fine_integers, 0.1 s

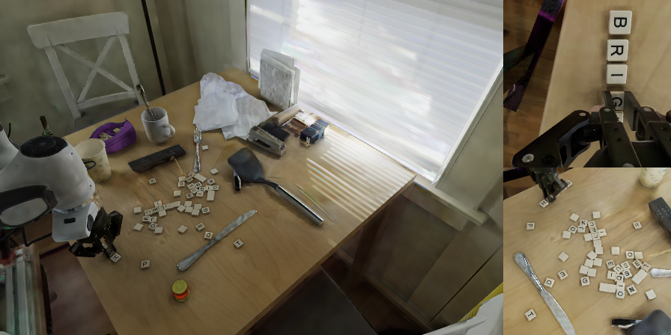R 244 188 16, 1 0 -100, 89 46 1, 17. Camera 352 -373 732, 33 63 -70, 88 -48 -1
24367,18822,1608,16316,26772,59,1703

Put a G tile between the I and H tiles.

24226,18836,1700,16322,26835,0,16
